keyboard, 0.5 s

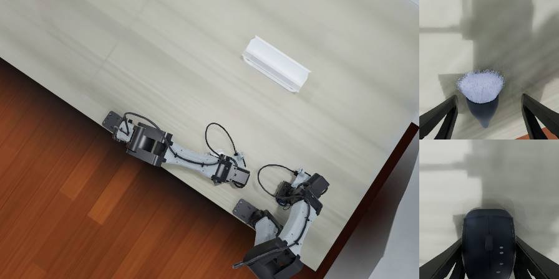R 307 1138 -151, 0 100 -1, 87 0 -49, 51. L 35 1134 -48, 0 100 0, 30 0 -95, 80. Camera 1157, 0 100 5, 100 0 0

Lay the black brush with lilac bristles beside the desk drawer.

R> d1 x41 L> w1 x1
